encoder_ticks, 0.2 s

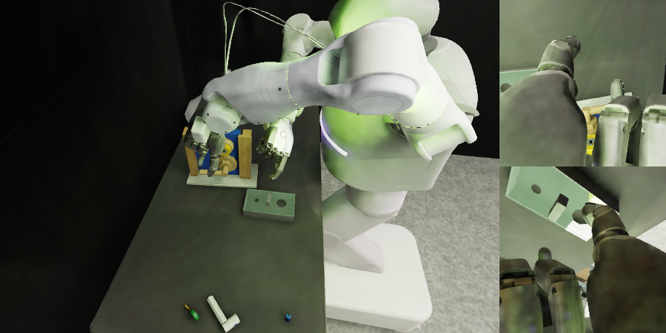R joints 88 -34 -17 114 -133 11 3, 323 71 139, 29 20 -94, -28 -92 -28, 56, tips -57 -56 202, -55 -123 201, -29 -73 101, -9 -76 96, 11 -84 87. L joints 145 -23 -65 91 -105 8 24, 519 193 266, 28 51 -81, 58 -77 -28, 58, tips -52 63 199, -51 132 198, -23 80 98, -2 81 92, 15 86 84. Camera 364 727 826, 4 -70 -72, -100 -5 0
3054,1665,1855,3349,536,2171,2080,56,-57,-56,202,-55,-123,201,-29,-73,101,-9,-76,96,11,-84,87,3697,1786,1311,3079,858,2136,2324,58,-52,63,199,-51,132,198,-23,80,98,-2,81,92,15,86,84

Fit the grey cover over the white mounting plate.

3057,1706,1842,3331,515,2190,2081,59,-57,-57,202,-54,-123,201,-29,-73,101,-9,-77,96,11,-84,87,3697,1786,1311,3079,858,2136,2324,59,-52,64,199,-51,131,198,-23,80,98,-2,81,92,15,86,84
